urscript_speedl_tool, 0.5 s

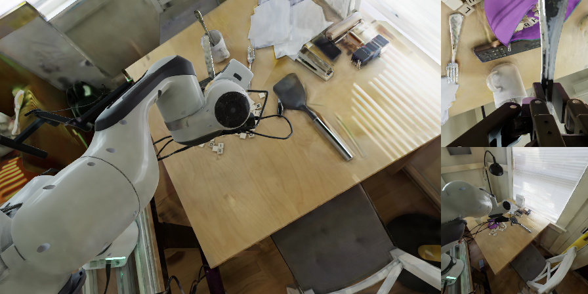R -228 684 454, -33 71 62, -94 -26 -21, 15. Camera 868, -27 90 34, 96 29 0

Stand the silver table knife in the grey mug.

speedl(in_tool([-0.149, -0.003, 0.099, -0.50, -0.31, -0.84]), a=5)
rq_move(255)
